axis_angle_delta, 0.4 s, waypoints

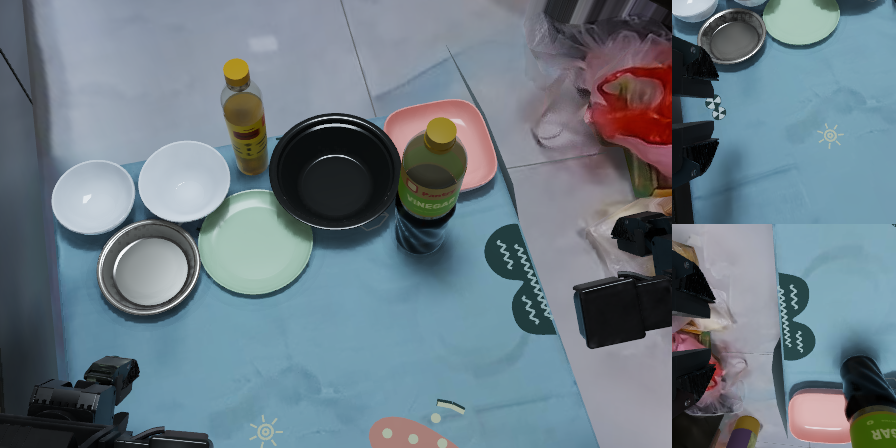R 415 -328 132, 47 -2 -88, 88 1 47, 28. L 388 201 123, 36 -14 -92, -87 31 -39, 21. Camera 167 39 921, 41 -9 -91, -22 -97 0

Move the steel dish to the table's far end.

right gripper: 2.8
left position: -3.3 0.2 0.4; rotation: 0.30 0.82 -0.49 0.3; gripper: 2.2
